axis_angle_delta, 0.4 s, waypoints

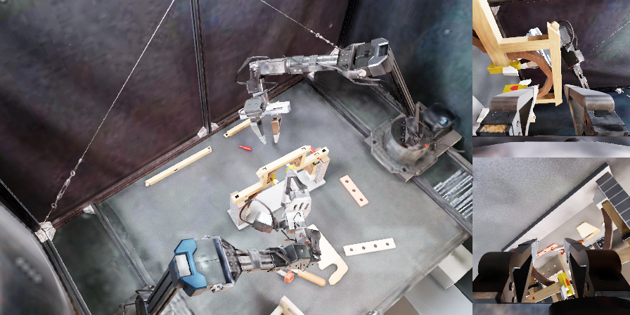R 236 -97 118, -67 27 -69, -65 -67 37, 28. L 68 -17 220, 90 -44 -1, -3 -9 100, 34. Camera -285 417 1215, 41 -31 -86, -59 -80 0

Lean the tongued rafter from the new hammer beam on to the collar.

right position: 10.7 -1.5 -3.2; rotation: -0.25 -0.52 -0.82 37.1; gripper: 2.9
left position: -0.2 0.0 0.3; rotation: -0.89 0.45 -0.05 0.6; gripper: 3.4
